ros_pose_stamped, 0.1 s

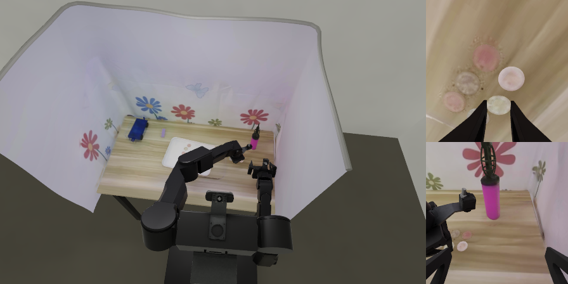R 443 -224 142, 93 2 -37, 1 -100 -2, 99. L 519 -100 17, 8 -13 -99, -86 -51 0, 25. Camera -174 17 1329, 52 2 -85, 8 -100 2
right_pose: {position: {x: 0.4427, y: -0.2239, z: 0.1416}, orientation: {x: -0.829, y: 0.000, z: -0.559, w: 0.012}}
right_gripper: {position: 0.0992}
left_pose: {position: {x: 0.5187, y: -0.0996, z: 0.0167}, orientation: {x: 0.867, y: -0.492, z: 0.064, w: 0.036}}
left_gripper: {position: 0.0246}

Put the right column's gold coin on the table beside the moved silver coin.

left_pose: {position: {x: 0.5188, y: -0.0995, z: 0.0167}, orientation: {x: 0.867, y: -0.492, z: 0.064, w: 0.036}}
left_gripper: {position: 0.0203}
